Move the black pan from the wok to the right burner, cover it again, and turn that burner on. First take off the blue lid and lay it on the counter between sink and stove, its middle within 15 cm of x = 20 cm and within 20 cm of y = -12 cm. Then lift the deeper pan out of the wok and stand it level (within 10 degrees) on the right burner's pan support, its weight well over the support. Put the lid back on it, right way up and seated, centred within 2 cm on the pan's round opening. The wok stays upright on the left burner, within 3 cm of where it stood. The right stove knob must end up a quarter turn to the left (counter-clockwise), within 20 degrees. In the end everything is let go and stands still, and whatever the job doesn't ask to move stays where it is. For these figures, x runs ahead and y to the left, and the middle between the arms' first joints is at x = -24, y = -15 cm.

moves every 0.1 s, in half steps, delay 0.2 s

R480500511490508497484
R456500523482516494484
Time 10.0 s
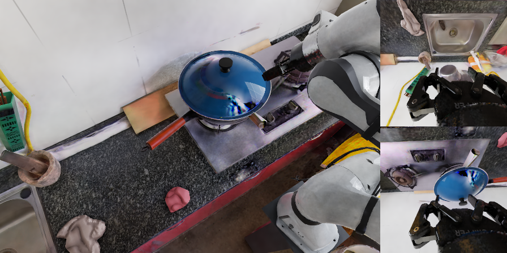C560 R566643374474588540414498449088e627596239 L348640240475588541415500447088e437599118

R435498536477518489487
R437496537476520490500
R461494524482516494500
R459494523483514493500
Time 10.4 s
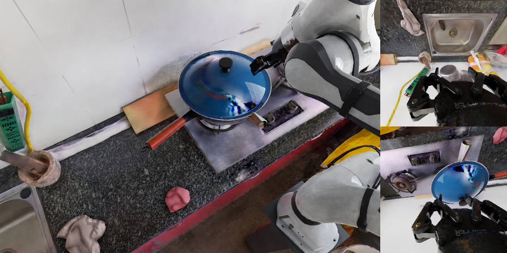C560 R556644379483594531409497459072e619585250 L348640240475588541415500447088e437599118

R451498525479518492500
R450498526482514492500
R458496529483514493500
R467494518485516494500
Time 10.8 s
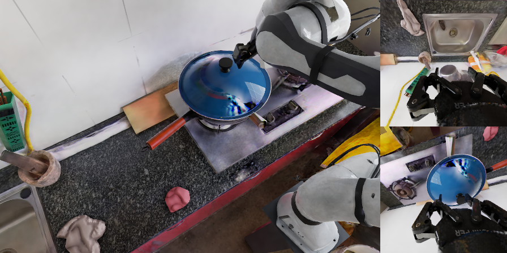C560 R547644384491598519404497471073e610576264 L348640240475588541415500447088e437599118

R459494518485512494500
R470500520489510496500
R480498514490508497500
R483496506492506498500
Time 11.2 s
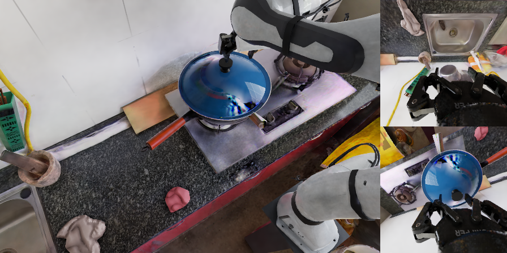C560 R539644388496600509402498481073e602572278 L348640240475588541415500447088e437599118

R483498509492506498500
R485500510495504497500
R486498508497504498500
R487498506497504498500
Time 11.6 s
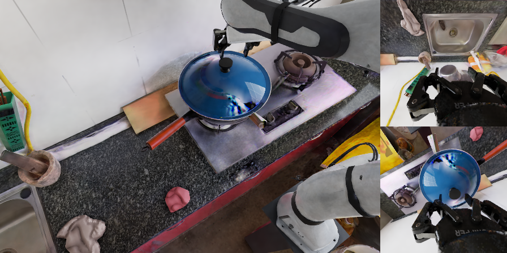C560 R536644390498600504401499485073e599571285 L348640240475588541415500447088e437599118

R489500507495504497500
R492500507495504497500
R495498504
hold
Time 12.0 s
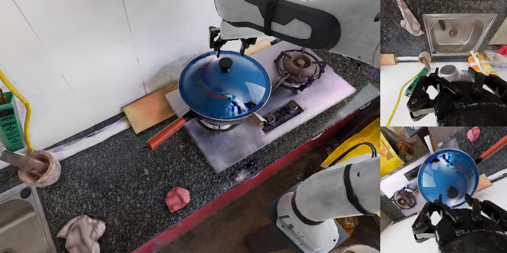C560 R533644392500600500401500488073e597571289 L348640240475588541415500447088e437599118

hold
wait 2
R500522500
R497544501
R495560504
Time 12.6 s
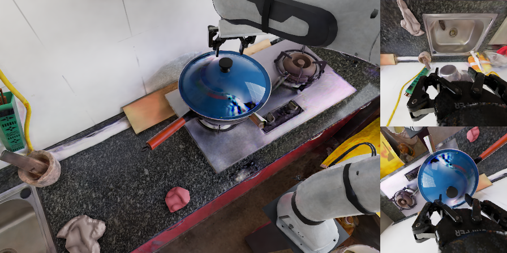C560 R533644392500600500401500489073e596571290 L348640240475588541415500447088e437599118

R495556504
R498536503
R499522502
R497508501502500501460
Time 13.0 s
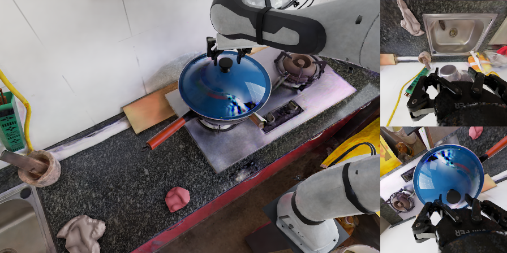C560 R532654392501600499401500489073e595571291 L348640240475588541415500447088e437599118

R497504501502500501460
R498502499500500500460
R501502498500500500460
R500502500500500500460
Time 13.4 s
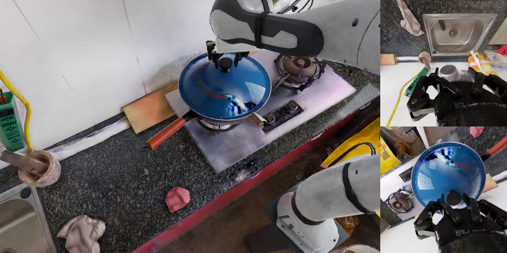C560 R532656392500600500401500489055e595571291 L348640240475588541415500447088e437599118

R500502500500500500460
R500472500500500500460
R500442500500500500460
R500416500
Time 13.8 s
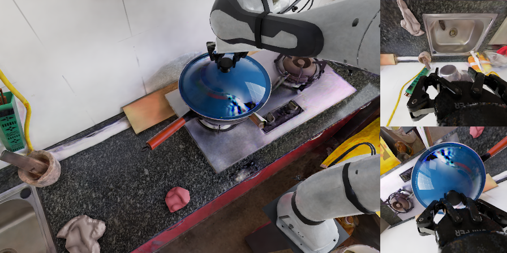C560 R532656392500600500401500489047e595571291 L348640240475588541415500447088e437599118

R501418498
R500458500
R499486502
hold
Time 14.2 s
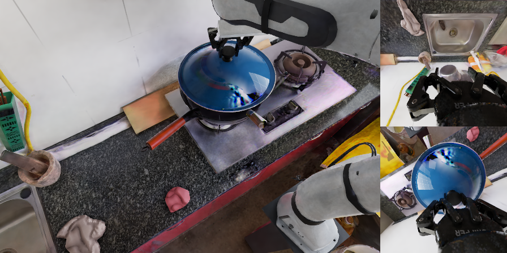C560 R532642392500600500401500489047e596571290 L348640240475588541415500447088e437599118

R498498503
R499494502
R499494502
R499496502
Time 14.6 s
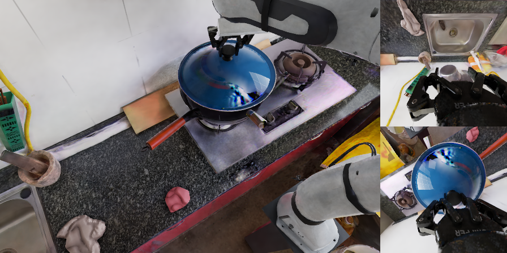C560 R532642392500600500401500489047e596571290 L348640240475588541415500447088e437599118

hold
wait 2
R475498483
R450496466
R450496466
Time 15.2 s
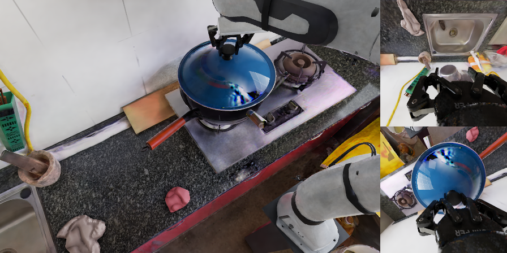C560 R532642392500600500401500489047e596571290 L348640240475588541415500447088e437599118

R455498469
R454498471
R436498458
R453498470
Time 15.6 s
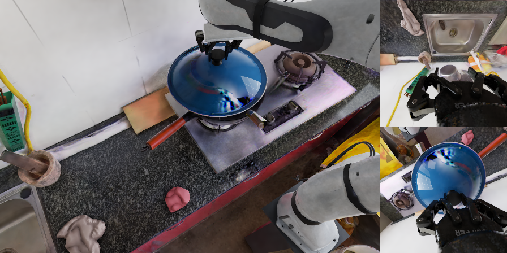C560 R522641385501600500401501488047e595571290 L348640240475588541415500447088e437599118

R461498475
R452498472
R435496457
R455498469
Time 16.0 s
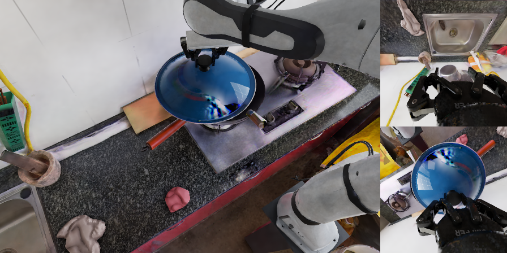C560 R512641379500600500401500488047e593571290 L348640240475588541415500447088e437599118

R463498476
R454498471
R435498457
R455498469
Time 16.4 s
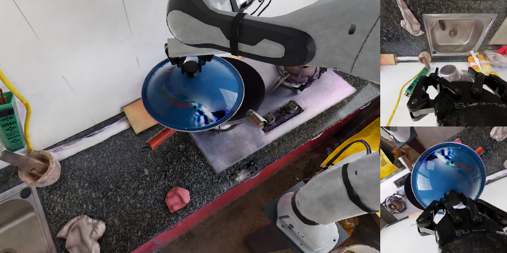C560 R501640372500600500401500488047e591571292 L348640240475588541415500447088e437599118

R462500478
R453500473
R436500458
R456498472
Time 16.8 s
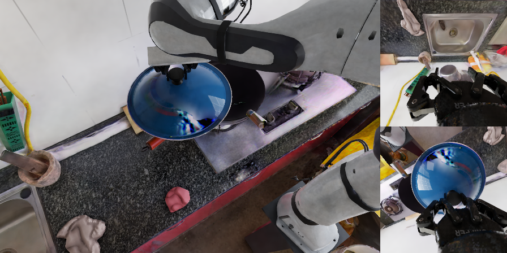C560 R491640365500600500401500488047e588572294 L348640240475588541415500447088e437599118

R462498478
R452498472
R436500456
R457500470
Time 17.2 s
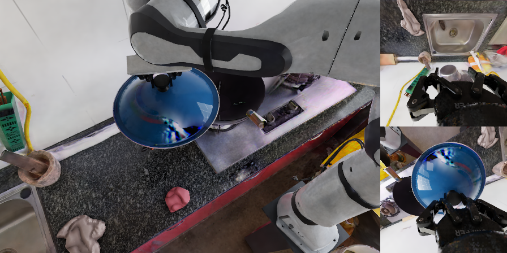C560 R481640358500600500401500488047e584573297 L348640240475588541415500447088e437599118

R462498478
R452498472
R435500457
R456500472
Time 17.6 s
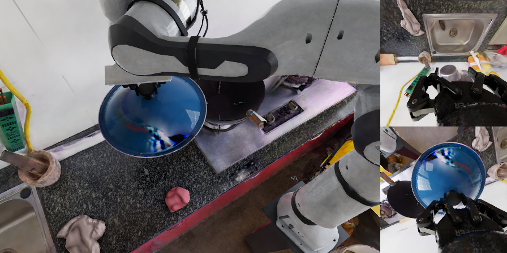C560 R471640351500600500401500488047e580574301 L348640240475588541415500447088e437599118

R462498478
R453496470
R436500456
R456500472
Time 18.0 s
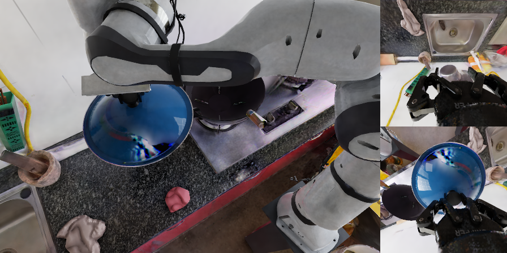C560 R461640345500600500401500488047e574577305 L348640240475588541415500447088e437599118

R461498480
R453496470
R434498455
R455500469
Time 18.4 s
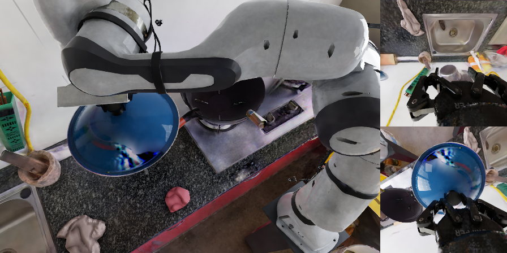C560 R450640338500600500401500489047e566580308 L348640240475588541415500447088e437599118

R459496479499500502490
R453494470500500504490
R436498456
R455502469499500502490
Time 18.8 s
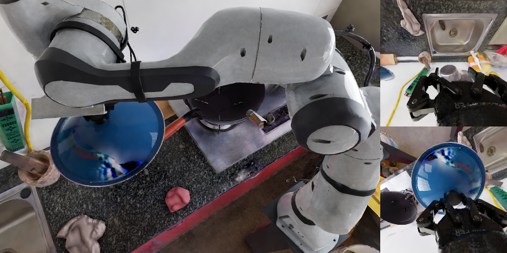C560 R440640331499600500401499488047e557586311 L348640240475588541415500447088e437599118

R459496479497500505490
R453494473498500508490
R437496454499500509490
R452502467
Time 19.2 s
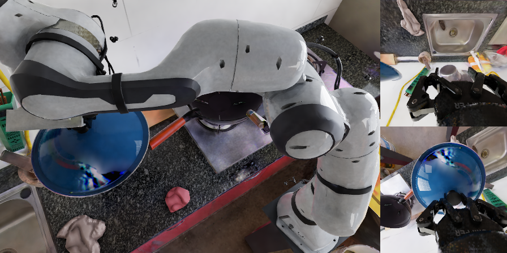C560 R430640325496600499401496488047e549592310 L348640240475588541415500447088e437599118

R459510479500502504490
R456518477498500508490
R440528463498500511490
R463520476
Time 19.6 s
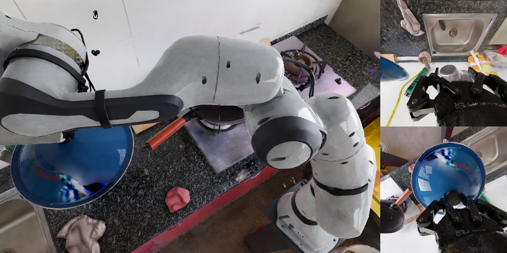C560 R420641318492600499401492489047e542598308 L348640240475588541415500447088e437599118

R493530500
R509548512
R509572508
R503552499
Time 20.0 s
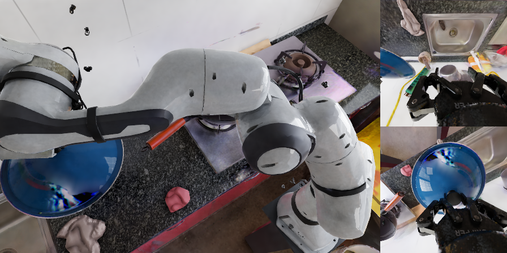C560 R414648315489599500401489489047e539601307 L348640240475588541415500447088e437599118

R510542503
R518546508
R522568513498500499490
R513550510
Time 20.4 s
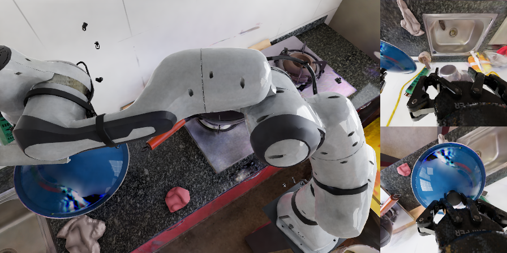C560 R416660316489599500401489489047e543598310 L348640240475588541415500447088e437599118

R514542508499500497490
R518548508
R524566514499500497490
R515546511
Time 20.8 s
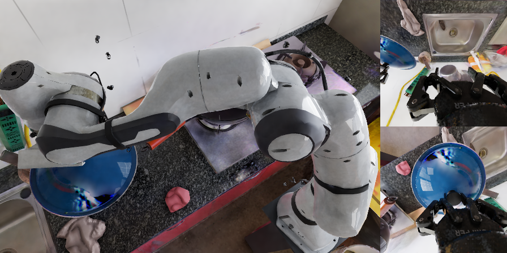C560 R419671319491600500401491489047e545596312 L348640240475588541415500447088e437599118

R518538508499500497490
R521546508500500496490
R527566513499500495490
R515548511
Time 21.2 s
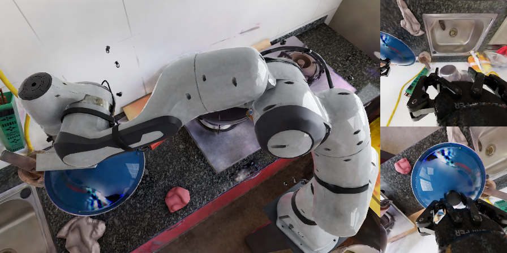C560 R424682322494600500401494489047e546596313 L348640240475588541415500447088e437599118

R515542511501500498490
R519548511502500497490
R524566514500500496490
R515548511
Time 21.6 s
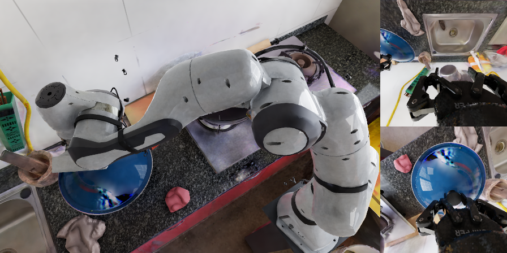C560 R428694325497600500401497489047e545597315 L348640240475588541415500447088e437599118

R511544509
R511546504501500498490
R513554505
R502544504
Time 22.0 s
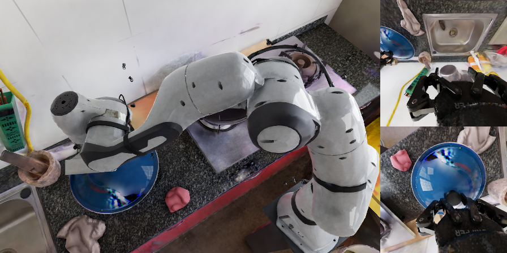C560 R431705327499600500401499489047e544599316 L348640240475588541415500447088e437599118

R500530500
R502526497
R501526498
R500516500
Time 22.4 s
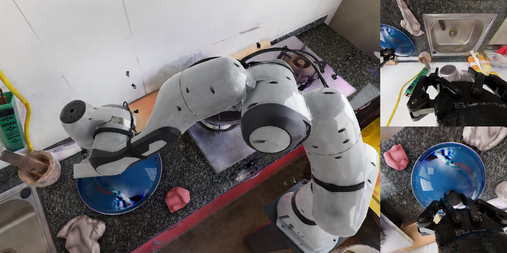C560 R433714328500600501401500489047e542601317 L348640240475588541415500447088e437599118

R500512500
R499512497
R500514496
R499512497
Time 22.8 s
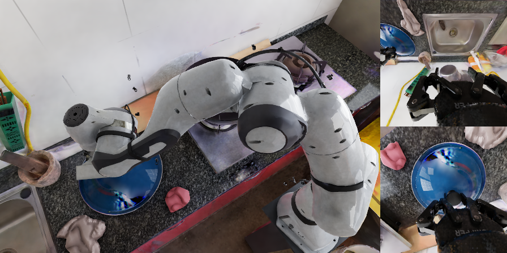C560 R433718328500600501401500489047e541603318 L348640240475588541415500447088e437599118

R499508497
R499506497
R499506497
R498506499
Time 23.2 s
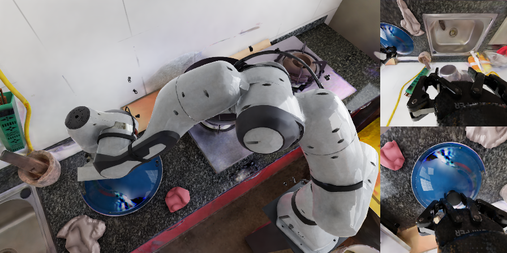C560 R433720328500600501401500489047e541604318 L348640240475588541415500447088e437599118

R498508499
R499508497
R499506497
R499506497
R499506497
R499506497
R499506497
R499506497
R499506497
R499506497498500499521
R499506497498500499521
R499504497498500499521
R501500498500500500514
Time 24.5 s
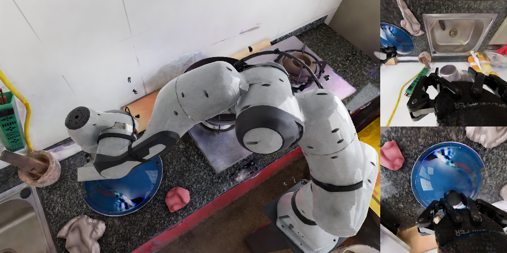C560 R433720328500600501401500489050e540604318 L348640240475588541415500447088e437599118

R502458501500500500505
R503426499
R504394500
R503386502
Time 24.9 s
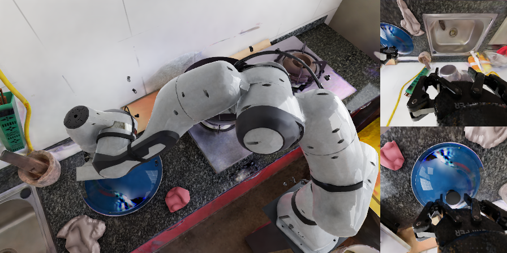C560 R432716328500600501401500489067e541602317 L348640240475588541415500447088e437599118

R504388505
R504388505
R512390507
R519390511498502499500
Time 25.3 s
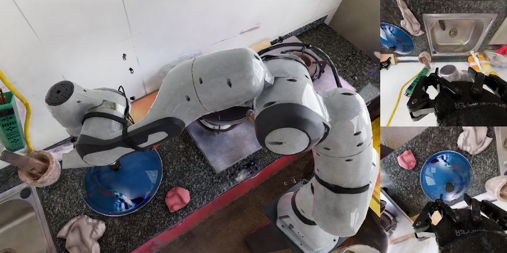C560 R432692329500600501401500489067e548594314 L348640240475588541415500447088e437599118

R551410520499506502476
R577428526500510504476
R586468527500510504478
R574490520499508506488
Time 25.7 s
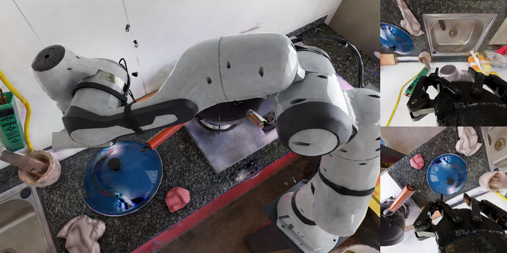C560 R439670333499600501400499493060e556587310 L348640240475588541415500447088e437599118

R564506517500508504500
R548502514500506504500
R549498512501506503500
R556502514500506504500
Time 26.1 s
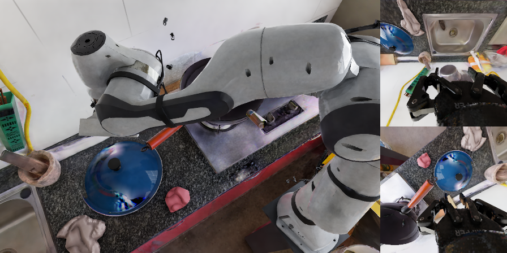C560 R454667338496600501400496499043e570578305 L348640240475588541415500447088e437599118

R572506523500508504500
R552502514500506504500
R547502511501506503500
R554504515500508504500
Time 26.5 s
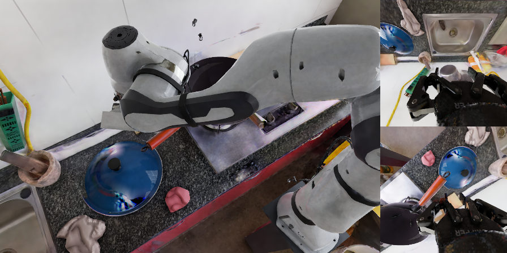C560 R466667342493600502400493505043e580574299 L348640240475588541415500447088e437599118

R574502524500508504500
R550502513500504504500
R545504510501506503500
R554506515500508504500
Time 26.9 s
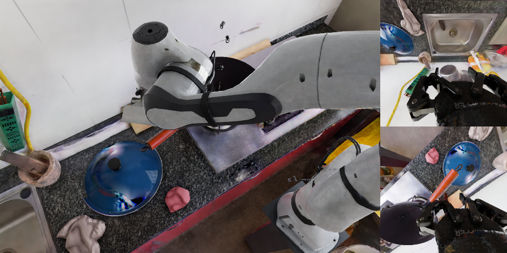C560 R477667346490600503401490510043e588572292 L348640240475588541415500447088e437599118

R574502524501508505500
R550500513500504504500
R545504510501506503500
R553504517500508504500
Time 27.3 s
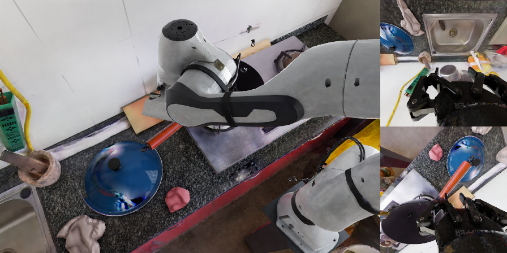C560 R489668350488599504402487515043e595571286 L348640240475588541415500447088e437599118

R574502524501510505500
R551500511501506503500
R545504510501504503500
R553504517500506504500
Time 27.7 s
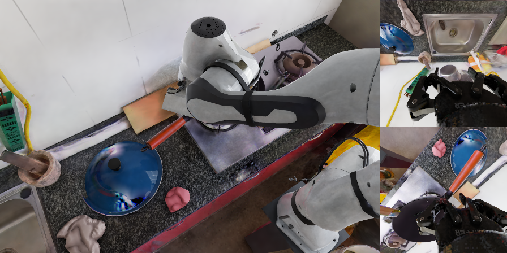C560 R500668354485599505404484521043e602572280 L348640240475588541415500447088e437599118

R574502524500508504500
R550500510501506503500
R543502509501506503500
R554504518500508504500
